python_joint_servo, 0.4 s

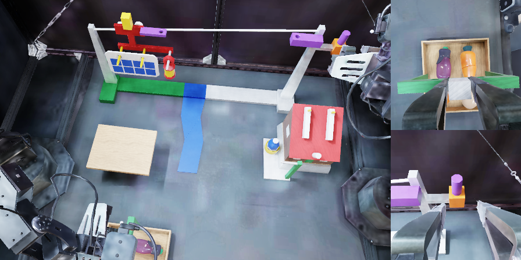R joints -21 -33 37 -66 69 85, 260 -292 316, 91 0 -41, 0 -100 1, 35. L joints -41 -12 31 25 51 -54, -185 159 165, 1 -49 -87, -100 1 -2, 21. Camera -230 25 838, 44 2 -90, 9 -100 2
right.servo_j([-0.363, -0.572, 0.642, -1.143, 1.212, 1.492])
right.gripper.move(0.035)
left.servo_j([-0.721, -0.209, 0.545, 0.430, 0.887, -0.934])
left.gripper.move(0.021)

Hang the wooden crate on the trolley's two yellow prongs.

right.gripper.move(0.036)
left.servo_j([-0.712, -0.227, 0.492, 0.397, 0.955, -0.896])
left.gripper.move(0.000)
